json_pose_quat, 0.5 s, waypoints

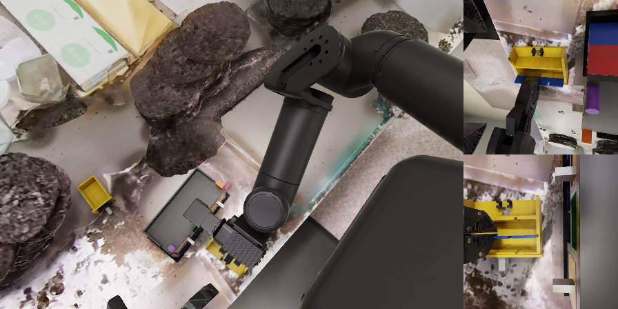R 201 17 61, 0 0 -100, 12 -99 1, 3. L 168 137 130, -8 -83 -55, 13 -56 82, 108. Camera 178 68 946, 22 -23 -95, -72 -69 0
{"right": {"position": [0.201, 0.017, 0.061], "rotation": [0.003, 0.998, 0.061, 0.001], "gripper": 0.003}, "left": {"position": [0.168, 0.137, 0.130], "rotation": [0.470, 0.880, 0.038, -0.066], "gripper": 0.108}}

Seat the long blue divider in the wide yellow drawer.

{"right": {"position": [0.202, 0.017, 0.057], "rotation": [-0.002, 0.998, 0.060, -0.004], "gripper": 0.000}, "left": {"rotation": [0.470, 0.879, 0.038, -0.066]}}
